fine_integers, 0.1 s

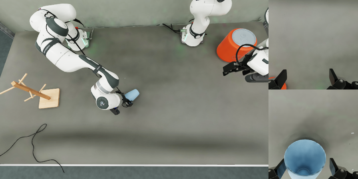R 537 -58 46, -33 28 -90, -69 -72 2, 89. L 542 489 440, -5 -2 -100, 0 -100 2, 89. Camera 820 42 1047, -33 -4 -94, 1 100 -5
53734,-5800,4632,-27167,10989,6282,8868,54164,48924,43961,31195,-50,-808,8934

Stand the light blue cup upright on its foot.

54201,-4655,3503,-26804,10926,6504,8940,54164,48924,43965,31195,-49,-807,8936
